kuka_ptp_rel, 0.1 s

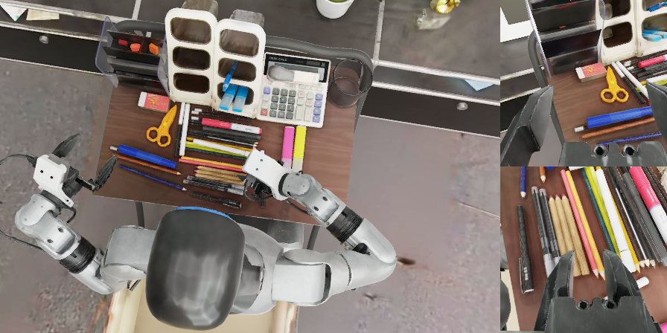R joints -18 -50 46 -31 35 34 20, 197 -15 56, 21 77 -61, 96 -29 -3, 27. L joints 19 23 72 -37 -16 49 -83, 174 282 170, 90 -33 -28, -34 -94 3, 84. Camera 46 -43 1014, 17 2 -99, 16 -99 1

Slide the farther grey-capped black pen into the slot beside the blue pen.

R: PTP_REL {A1 0.09, A2 -1.70, A3 1.33, A4 0.70, A5 -1.87, A6 -2.55, A7 2.89}
R: GRIP(27.2)
